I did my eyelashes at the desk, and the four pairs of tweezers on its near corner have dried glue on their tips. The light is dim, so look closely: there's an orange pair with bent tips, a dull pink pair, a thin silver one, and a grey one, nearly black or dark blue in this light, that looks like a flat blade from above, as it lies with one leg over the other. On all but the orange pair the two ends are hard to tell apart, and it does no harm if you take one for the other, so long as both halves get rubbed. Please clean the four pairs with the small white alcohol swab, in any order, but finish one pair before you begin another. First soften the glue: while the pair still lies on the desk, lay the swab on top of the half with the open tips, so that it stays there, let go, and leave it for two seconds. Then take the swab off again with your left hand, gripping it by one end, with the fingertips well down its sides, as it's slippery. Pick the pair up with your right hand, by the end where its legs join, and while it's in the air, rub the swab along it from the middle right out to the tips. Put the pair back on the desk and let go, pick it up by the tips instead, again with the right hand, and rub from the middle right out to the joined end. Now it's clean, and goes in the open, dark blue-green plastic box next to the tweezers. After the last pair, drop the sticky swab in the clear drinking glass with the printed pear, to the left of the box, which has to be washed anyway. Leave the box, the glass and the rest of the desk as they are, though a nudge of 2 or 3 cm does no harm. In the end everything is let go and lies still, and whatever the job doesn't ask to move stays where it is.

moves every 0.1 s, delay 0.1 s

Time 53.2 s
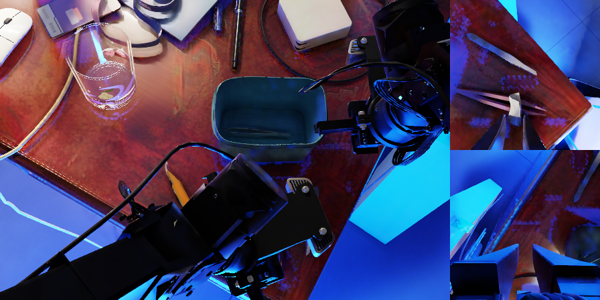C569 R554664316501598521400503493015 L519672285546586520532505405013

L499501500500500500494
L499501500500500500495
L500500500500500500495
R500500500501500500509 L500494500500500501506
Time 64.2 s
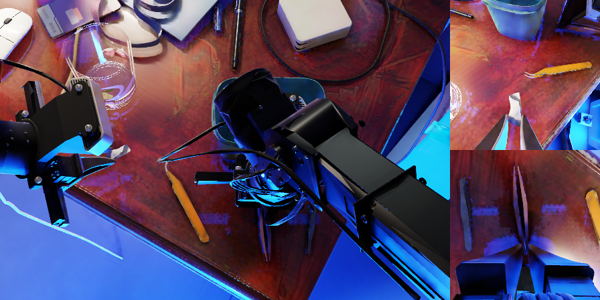C569 R520672302498598520400497502006 L472663311571566524529504404012

R511502505502502494519 L502497499
R509502503502501496511 L502497499
R506500502 L502497499
R503500501 L501498499
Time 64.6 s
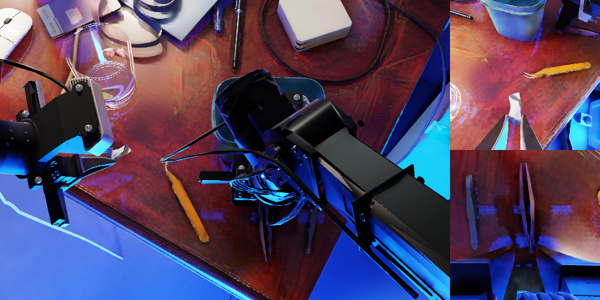C569 R523673302502598521400502503023 L473663311572566524528504404012

R501499501
R500492501
R500486500
R501484491500499500500
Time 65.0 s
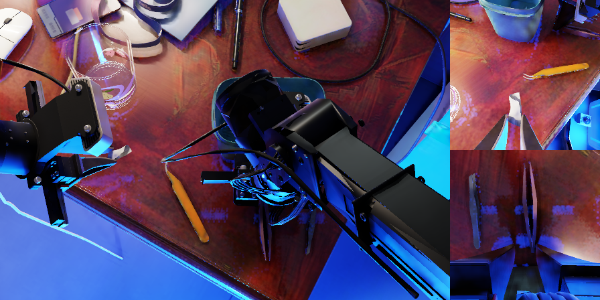C569 R523671303503598522400502503023 L473663311572565523528503404012

R502485481500497500500
R502492467499496499500
R502497460499495499500
R502499463500495500500
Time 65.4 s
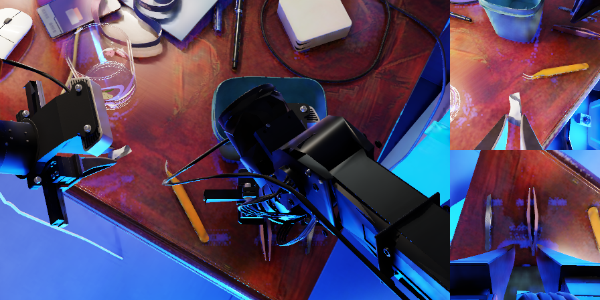C569 R524667292503598521400503498023 L473663311572565523528503404012

R501499470501496501500
R500499484
R499500494
hold
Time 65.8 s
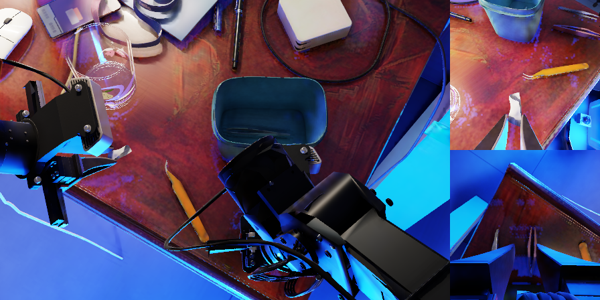C569 R524667284501598522400503495023 L473663311572565523528503404012

hold
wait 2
R495504499500501500500
R491508499500503500500
R491511499500503500500
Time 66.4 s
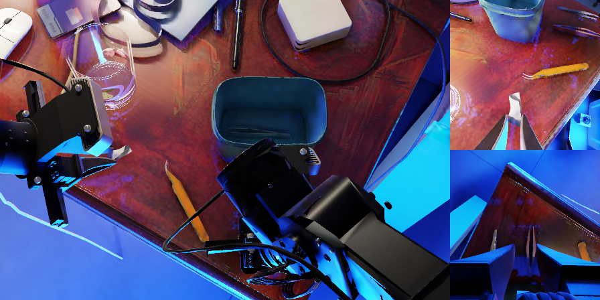C569 R523668284502598522400502496023 L473663311572565523528503404012

R492510500500503500500
R496510500
R499510500
R500509500
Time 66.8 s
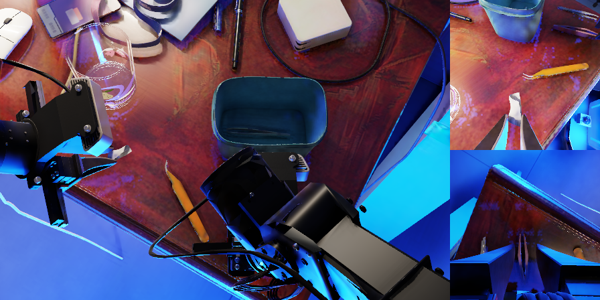C569 R521671284502597522400502499023 L473663311572565523528503404012

R500508500
R500505500
R500503500
R501503500
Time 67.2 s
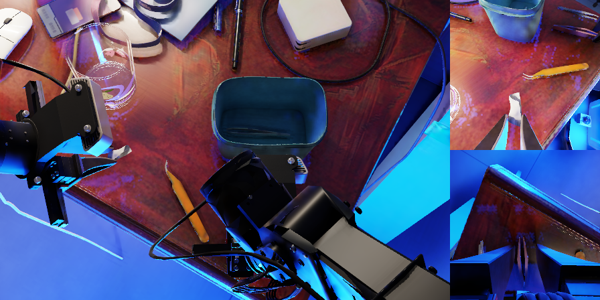C569 R521672284502597522400502499023 L473663311572565523528503404012

R501503500
R501503500499500500495
R501502500499500500495
R500501500500500500492
R500500499500500500492
R500500499500500500493
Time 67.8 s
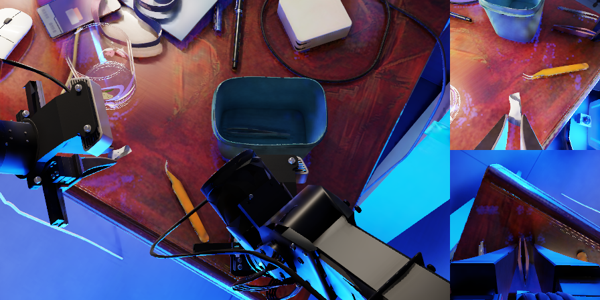C569 R521673284502597522400502499013 L473663311572565523528503404012

R500500499499500500494
R501500499499500500495
R501500499499500500495
R500500499499500500495
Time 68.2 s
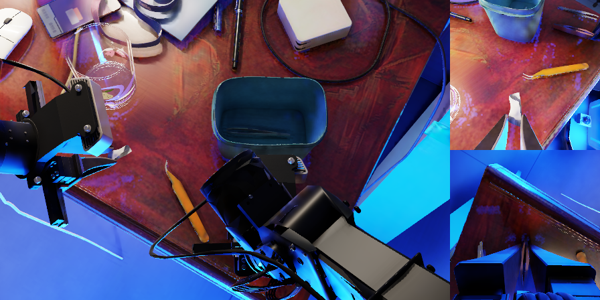C569 R521673284502597522400502499007 L473663311572565523528503404012

R501501499499500500495
R500500499500500500506
R500494499 L508498497
R500487499 L516497493
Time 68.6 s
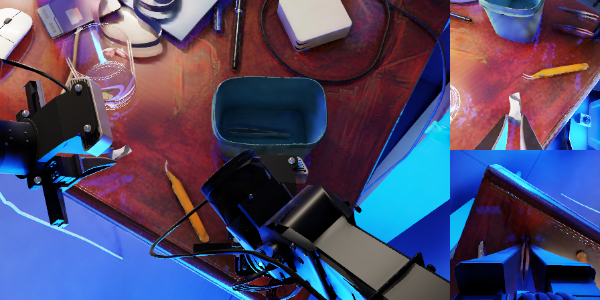C569 R521673284502598522400502499007 L473662311572565523528503404012

R504480499499498507500 L534495487
R505476500499497516500 L545494483
R512479499496494529500 L557492478
R515482497495491539500 L561491477501496500500
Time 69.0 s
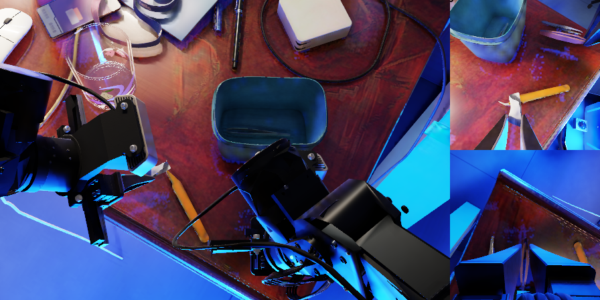C569 R525667282485597517401485498007 L490660302573565521525504403012

R516480496495488549500 L565490476500496500500
R516478496496486553500 L565489477500496500500
R514477494497486553500 L559489481500495500500
R513478492497487550500 L554492483500495500500
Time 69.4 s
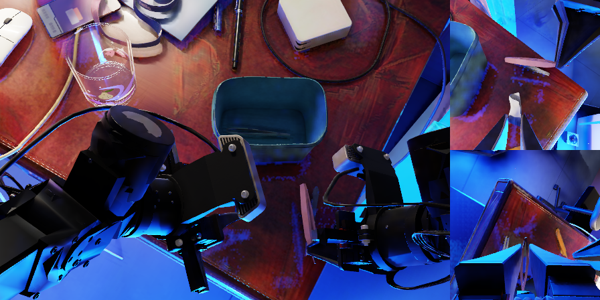C569 R535663280424565503435424494007 L518655289573565521525504403012

R508481491498489539500 L540496489500496501500
R506483494500493530500 L529497494501496500500
R501487497503496517500 L513499500501496501500
R499491498502498508500 L504501503501496501500
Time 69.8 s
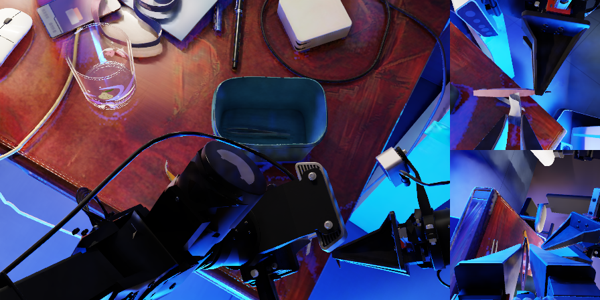C569 R537660278408539496461408492007 L528654285573565522526504403012

R497493501503499504500 L500501505501497500500
R497495501501500503500 L499502504
R497496501 L500501504
R497496501 L500502504
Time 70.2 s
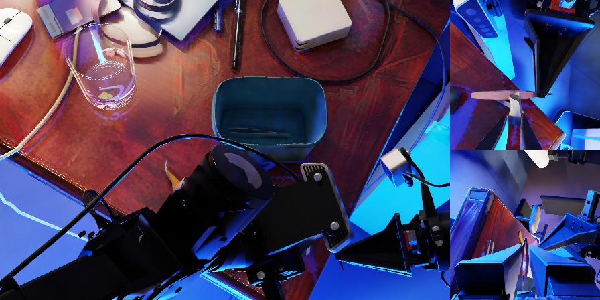C569 R536659279408538496463408490007 L528654285572565523527504404012

R498497501 L499502503
L499501502
hold
hold
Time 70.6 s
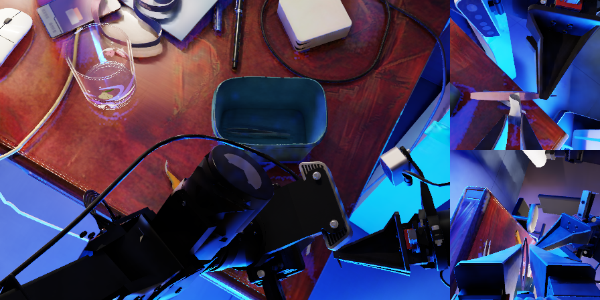C569 R536659279407536496464407490007 L528654286572565524528505404012

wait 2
L503503500
L505506500
L507509500
L510509500
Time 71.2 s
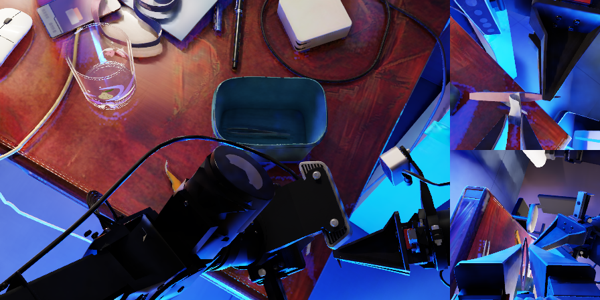C569 R536659279407537496464407490007 L529656287572565525529505404012

R500500499 L508507500
R499498499 L505507500
R499496498 L501506502
R499496498 L500507505
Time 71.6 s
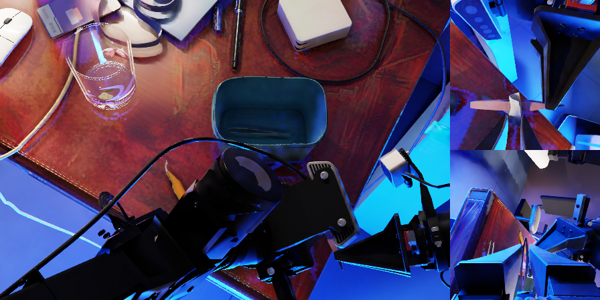C569 R537660278408538495462408490007 L531657288573564525529505404012

R499495497 L498508508
R499495496 L496509510
R499495496 L495511512499500503500
R499495496 L494512514500500503500
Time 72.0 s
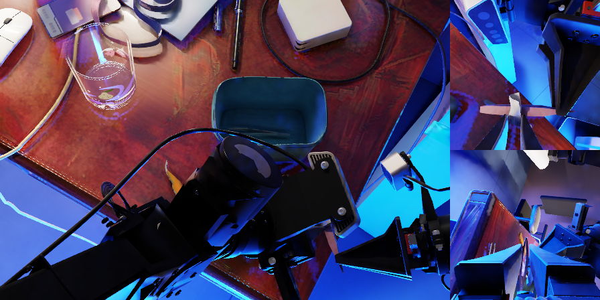C569 R537660277408538495463408490007 L532657291574563524528504404012

R499495496 L494512513499500503500
R500495497 L495512511499500503500
R500495498 L497510508499501503500
R500495498 L497509507499501503500
